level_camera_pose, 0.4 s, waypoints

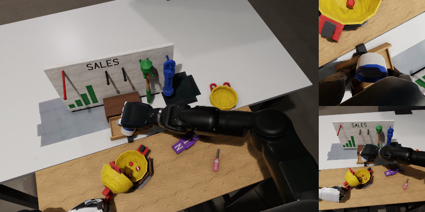R -102 778 372, -32 95 0, -94 -32 8, 44, tips -31 78 171, -33 141 178, -32 98 117, -52 101 114, -69 103 109. L -159 809 143, 41 54 73, 87 -1 -48, 7, tips -7 95 171, -7 128 182, 6 98 122, 25 101 123, 44 103 122. Camera 862, 0 87 50, 100 0 0
R474695343468595500406468508044t500500500i500500500m500500500r500500500l500500500 L460702286541554573587499452007t500500500i500500500m500500500r500500500l500500500

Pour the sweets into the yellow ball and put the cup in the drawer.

R472696347479595522402480493000 L460702286541554573588500452000
